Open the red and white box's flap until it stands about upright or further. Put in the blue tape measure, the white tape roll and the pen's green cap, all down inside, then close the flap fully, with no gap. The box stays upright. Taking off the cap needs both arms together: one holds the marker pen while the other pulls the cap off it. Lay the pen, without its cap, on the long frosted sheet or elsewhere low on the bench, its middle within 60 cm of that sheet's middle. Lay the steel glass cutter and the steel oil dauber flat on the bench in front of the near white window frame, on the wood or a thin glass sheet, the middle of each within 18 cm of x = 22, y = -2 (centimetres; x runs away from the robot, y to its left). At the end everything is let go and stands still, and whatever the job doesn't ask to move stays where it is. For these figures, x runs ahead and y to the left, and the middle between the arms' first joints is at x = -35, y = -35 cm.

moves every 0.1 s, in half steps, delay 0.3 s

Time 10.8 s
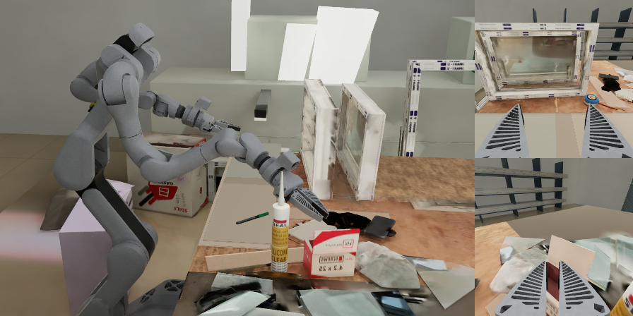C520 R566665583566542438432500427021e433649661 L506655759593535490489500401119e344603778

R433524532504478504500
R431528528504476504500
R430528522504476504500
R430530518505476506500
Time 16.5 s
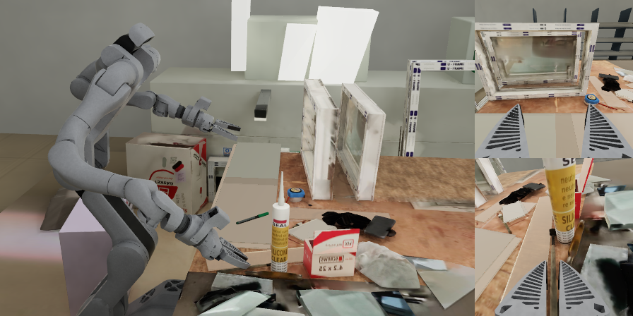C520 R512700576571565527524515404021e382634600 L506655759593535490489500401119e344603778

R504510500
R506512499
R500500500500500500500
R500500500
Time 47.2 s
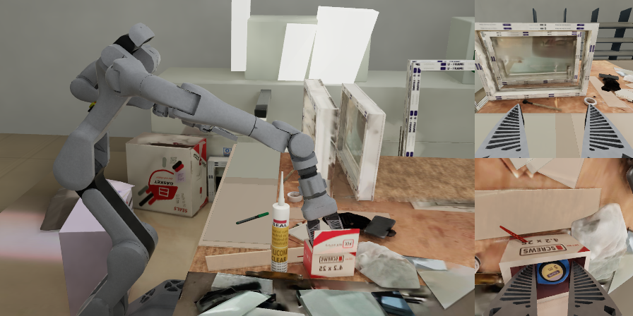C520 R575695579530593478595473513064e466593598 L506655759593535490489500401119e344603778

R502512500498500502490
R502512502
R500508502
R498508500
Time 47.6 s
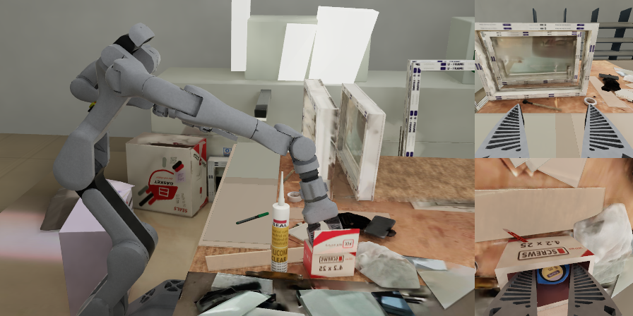C520 R575698579529593478596474513064e467595600 L506655759593535490489500401119e344603778

R500510500
R500512502
R500510502
R500506500
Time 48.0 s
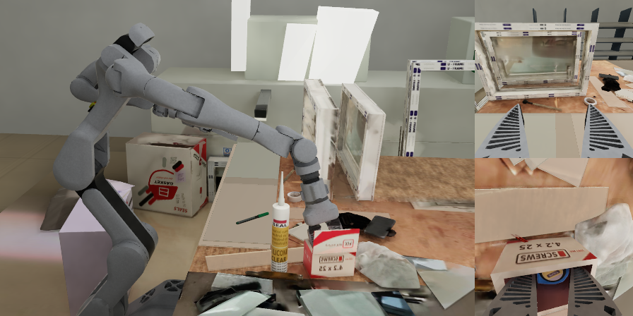C520 R575700579528593477596475513064e468596602 L506655759593535490489500401119e344603778

hold
hold
hold
R500500500500500500514
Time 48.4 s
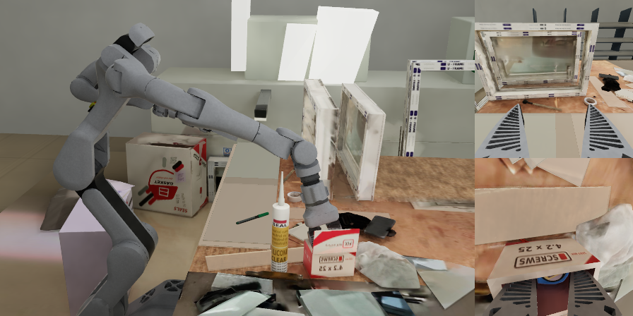C520 R575701579528593477596475513064e469597603 L506655759593535490489500401119e344603778

R500500500500500500508
R500500500500500500505
hold
hold
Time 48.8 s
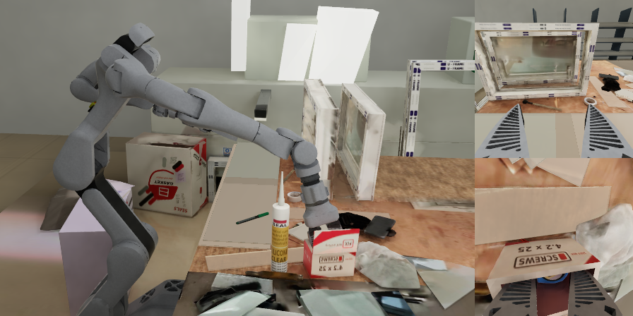C520 R575701579528593477596475513067e469597603 L506655759593535490489500401119e344603778

hold
R494476501
R490450501
R489428491
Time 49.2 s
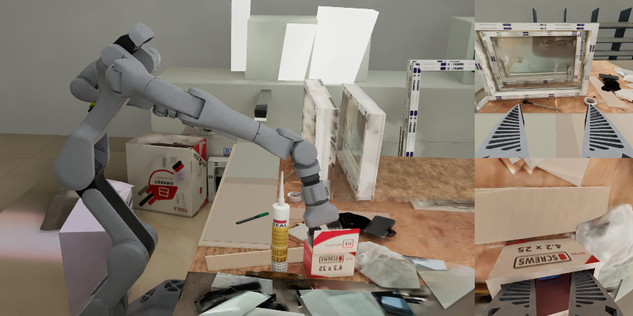C520 R575701579528593477596475513069e468597602 L506655759593535490489500401119e344603778

R488422485
R491420487
R493420489
R489436511496494500500
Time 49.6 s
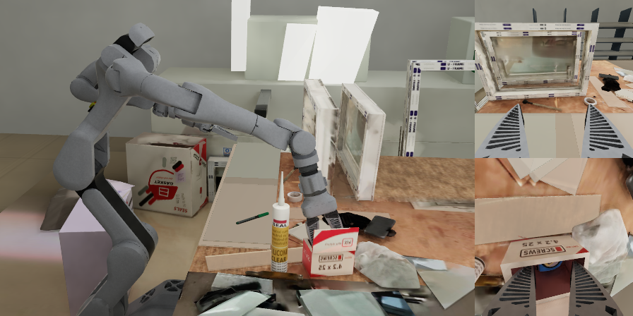C520 R573692581527594479596475513069e466591598 L506655759593535490489500401119e344603778

R487452532496490500500
R485470550494488503500
R484482556494486503500
R487492562494484503500
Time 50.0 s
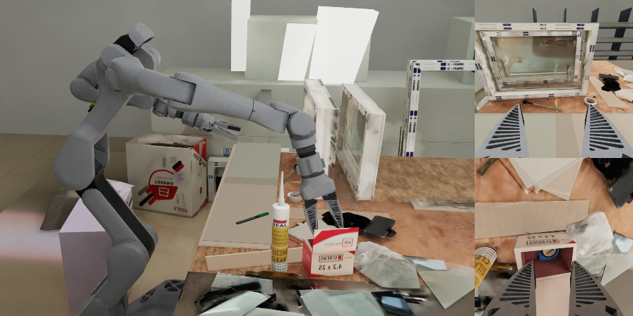C520 R571679584528594479596475516069e463584593 L506655759593535490489500401119e344603778

R486498560494486503500
R489504562494486505500
R491506565494484505500
R491508565494484503500
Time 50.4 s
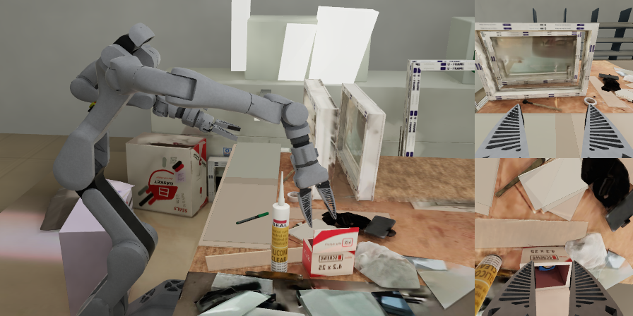C520 R568677597528594480594478526069e463581592 L506655759593535490489500401119e344603778

R491508565494484503500
R491508563494484503500
R491510565494484503500
R491510565494486503500
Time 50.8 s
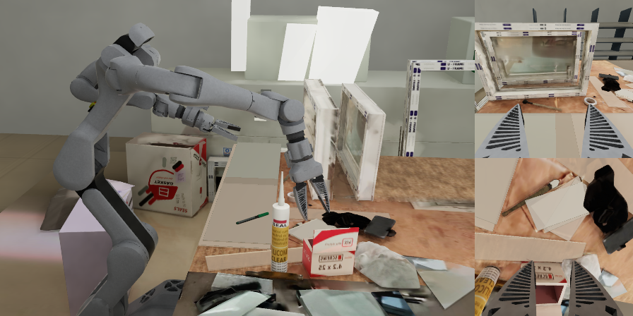C520 R566678612527594481591481537069e465580595 L506655759593535490489500401119e344603778

R491512565494486503500
R489514566494484503500
R489514566494484503500e523486528
R489514566494484503500e526484531
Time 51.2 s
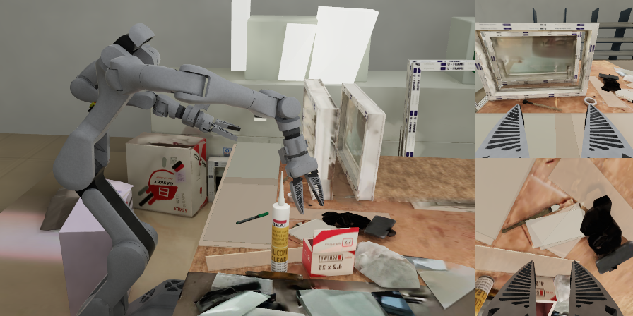C520 R564680626528594482587484547069e469579598 L506655759593535490489500401119e344603778

R496504571496484502500
R494506571496484502500
R490512570494484503500
R488514572494484503500
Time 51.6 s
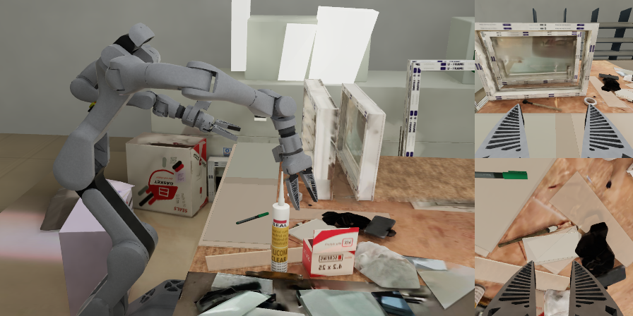C520 R562682640528595483581487557069e473578604 L506655759593535490489500401119e344603778

R492512571496484502500
R496508571496486502500e523490546
R496510571496484502500e524488550
R496508571496482500500
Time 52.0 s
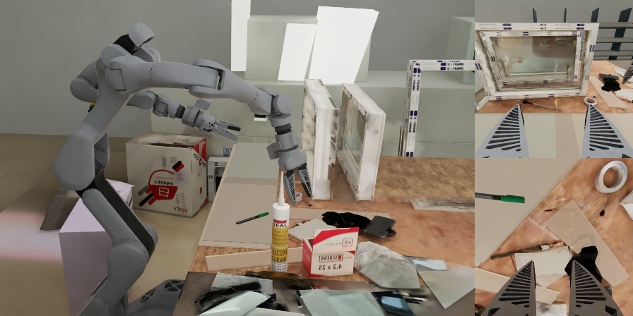C520 R560685654527595483575490565069e478578611 L506655759593535490489500401119e344603778

R496508569496484500500
R494512569494484503500
R494514573494484503500
R496512575496482502500
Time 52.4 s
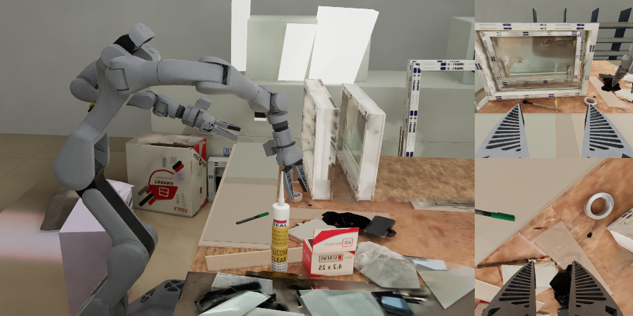C520 R559686667528595484569492572069e482577619 L506655759593535490489500401119e344603778

R496512575496482502500e513500561
R498512573496482502500e511500563
R497510569496484502500
R499506542496490500500
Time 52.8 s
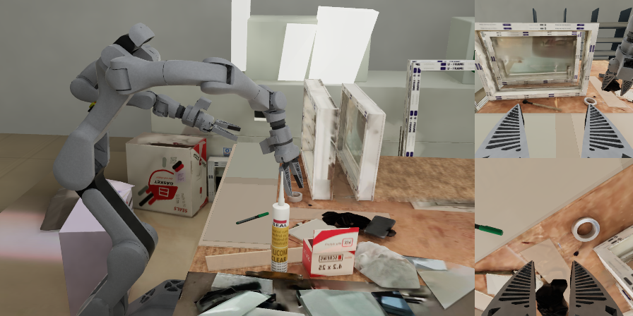C520 R557689683527595485560496580069e485580631 L506655759593535490489500401119e344603778

R494512537496492500500
R498512538498490500500
R498514538498490502500
R503508526498492500500e500496532
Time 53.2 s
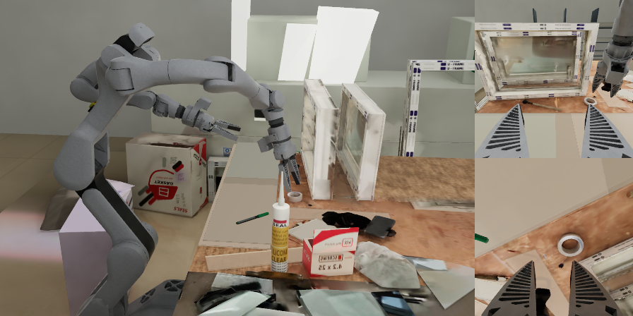C520 R557690695527595486552498585069e486581641 L506655759593535490489500401119e344603778

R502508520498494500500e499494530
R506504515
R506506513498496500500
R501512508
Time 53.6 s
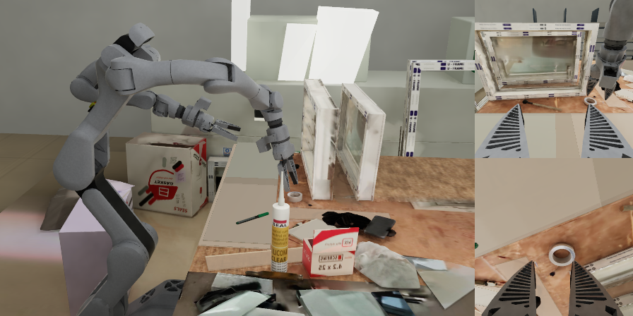C520 R556693702527595487547499588069e486582647 L506655759593535490489500401119e344603778

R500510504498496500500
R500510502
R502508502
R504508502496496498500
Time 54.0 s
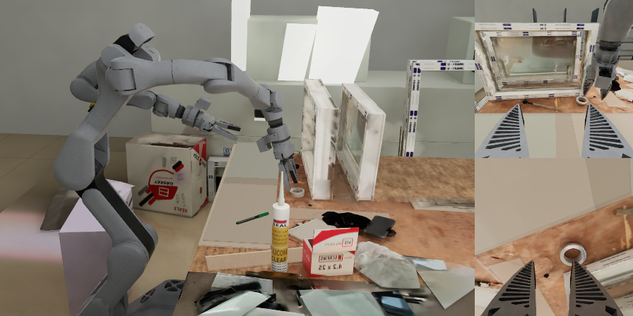C520 R557693705527595487546499589069e486583650 L506655759593535490489500401119e344603778

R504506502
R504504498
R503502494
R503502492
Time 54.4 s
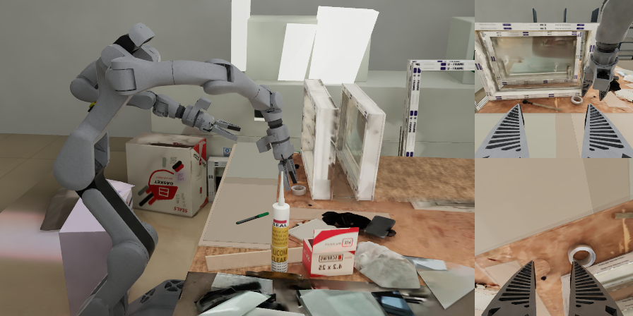C520 R557695707527595487544499590069e486584652 L506655759593535490489500401119e344603778

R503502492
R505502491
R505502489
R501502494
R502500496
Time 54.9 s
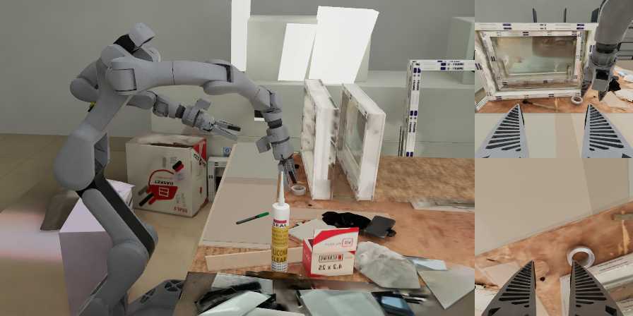C520 R557695708527595487544500590069e486585653 L506655759593535490489500401119e344603778

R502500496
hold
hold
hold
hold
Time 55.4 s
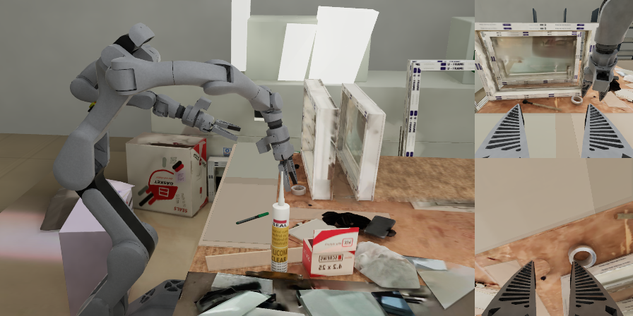C520 R557695707527595486543501590069e486585653 L506655759593535490489500401119e344603778

R506498517502488500513
R512498535506476497513
R513498543506470495508
R510496537504474496500
R508496533504478498500
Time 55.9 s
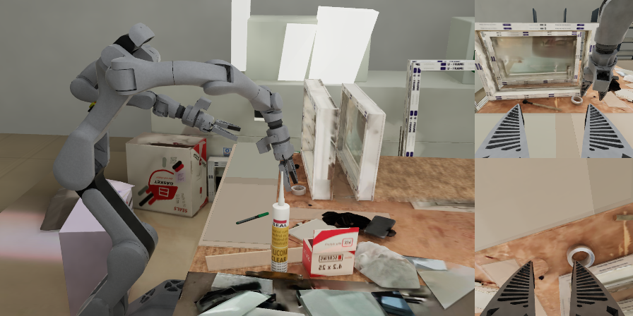C520 R558695709529595489538499592077e486585653 L506655759593535490489500401119e344603778

R505496524504486498500
R504498518502488498500
R506498517502488498500e500510498
R506498515502490498500e500512498
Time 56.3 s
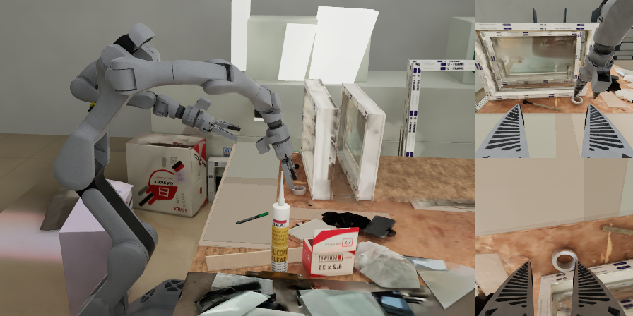C520 R560695715532595497523496597081e486584653 L506655759593535490489500401119e344603778

R498500516502494500500
R498500516502494500500
R500498520504492500500
R500498520504492500500
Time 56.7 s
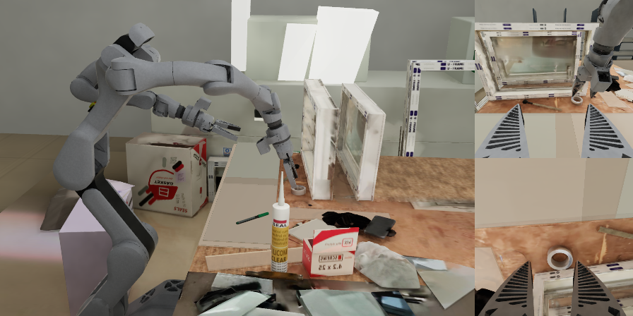C520 R561695717534594499516495599081e486585652 L506655759593535490489500401119e344603778

R500498514502494500500
R501498508
R499498506
R499498506
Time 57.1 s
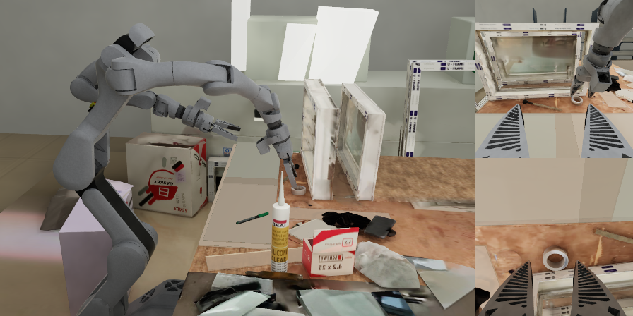C520 R561695720535594502511494599081e486585652 L506655759593535490489500401119e344603778

R499500506
R499500506
R499500506
R498500504
hold
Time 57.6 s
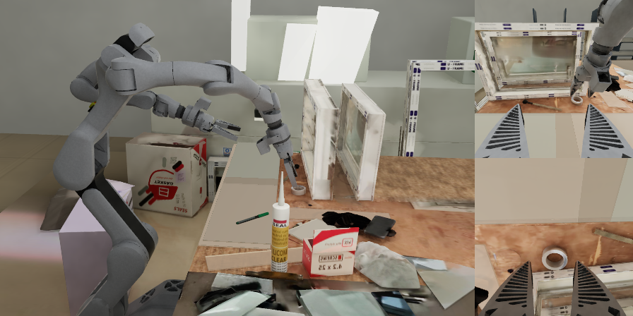C520 R562695720535594502510494599081e486586653 L506655759593535490489500401119e344603778

hold
R504516504
R510530503
R508534501
R504524498
R504520498
R506520495
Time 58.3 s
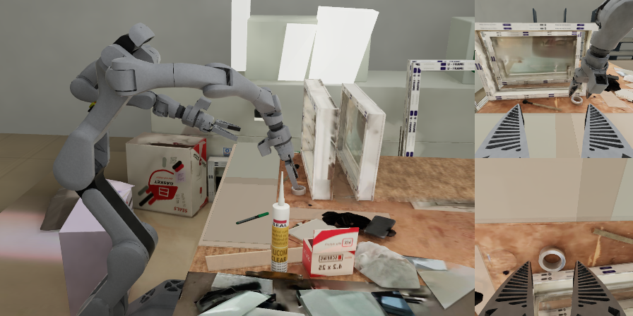C520 R563698721535594503510493599081e485588655 L506655759593535490489500401119e344603778

R506520495
R504518496e492528503
R504514496e492526503
R499516494
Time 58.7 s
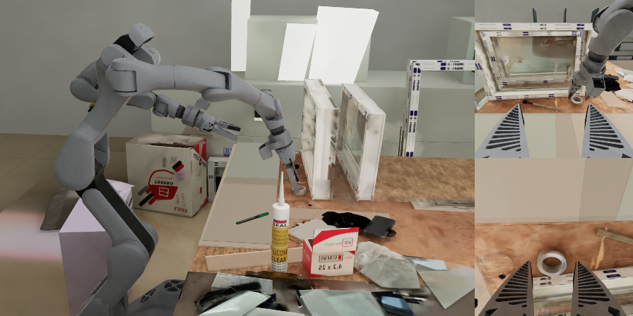C520 R564701722535594503510493599081e484592657 L506655759593535490489500401119e344603778

R502514496
R502512500
R502510500
R500506498
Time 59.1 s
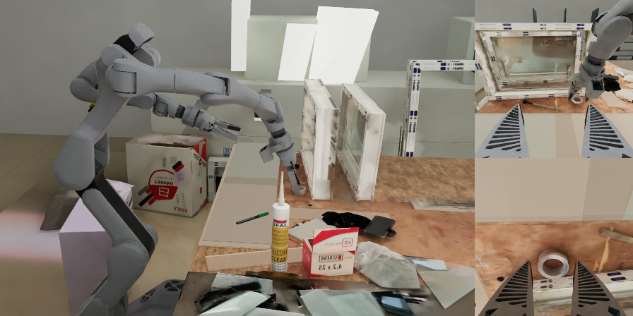C520 R565704721535594503510493599081e483596659 L506655759593535490489500401119e344603778

R500502498
R500502496
R502502496
R502502496
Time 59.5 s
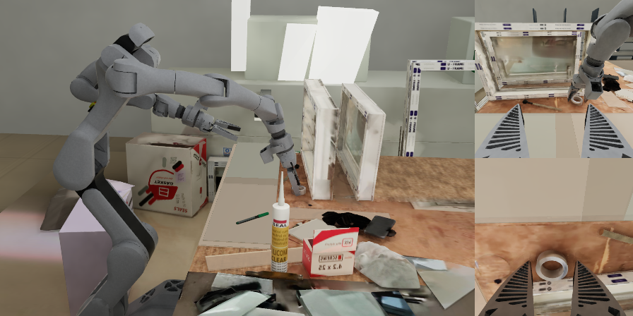C520 R565705722535594503510493599081e482597660 L506655759593535490489500401119e344603778

R502502496
hold
hold
hold
hold
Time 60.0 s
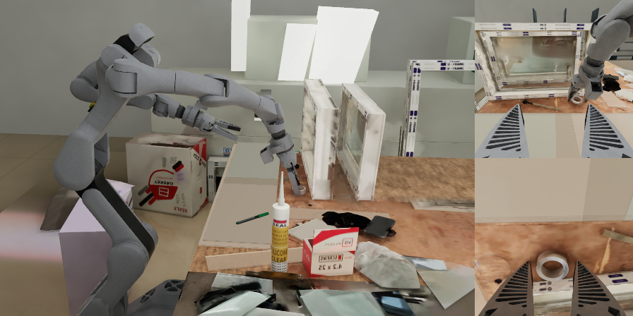C520 R565705721535594503510493599081e482597660 L506655759593535490489500401119e344603778

R500500500500500500492
R500500500500500500492
R500500500500500500484
R500500500500500500484
R500500500500500500484
R500500500500500500484
R500500500500500500484
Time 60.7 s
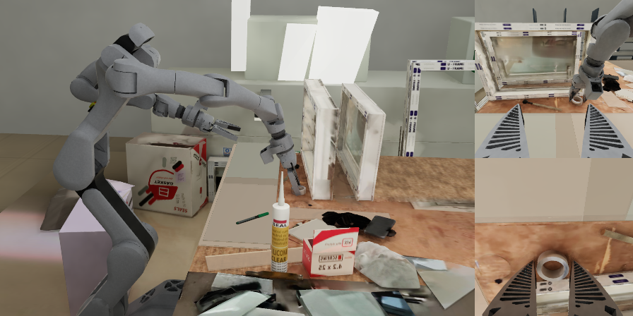C520 R565705721535594503510494599066e482598660 L506655759593535490489500401119e344603778

R500500500500500500492
R500500500500500500492
R500478500500500500492
R500454500
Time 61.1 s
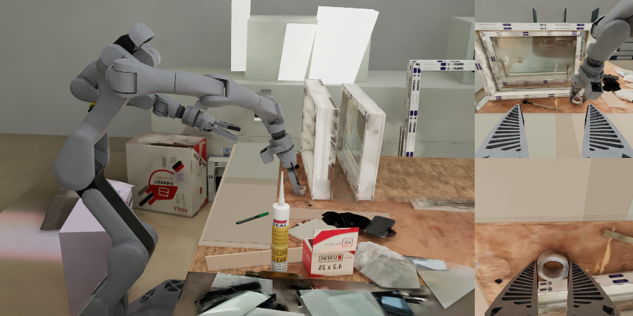C520 R565705721535594503510494599059e482597660 L506655759593535490489500401119e344603778

R504436500
R506434501
R506456501
R506480503
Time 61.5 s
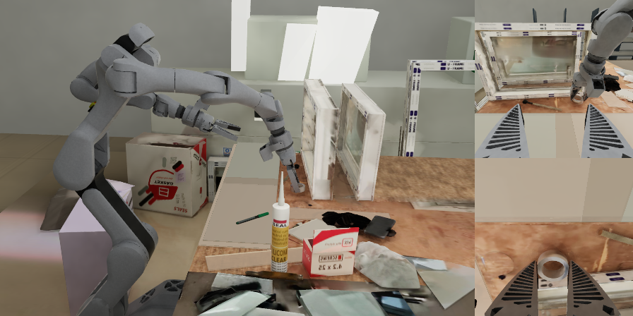C520 R564701721534594502509495599059e483594658 L506655759593535490489500401119e344603778

R502492504e500506496
R503494506
hold
hold
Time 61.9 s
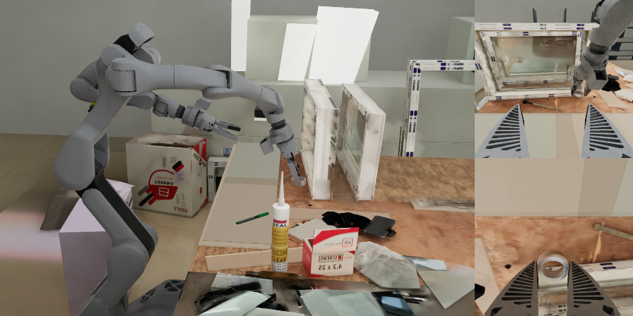C520 R565694721535594502509494599059e485590656 L506655759593535490489500401119e344603778

hold
hold
R493492477502508500490
R489488453502514500490
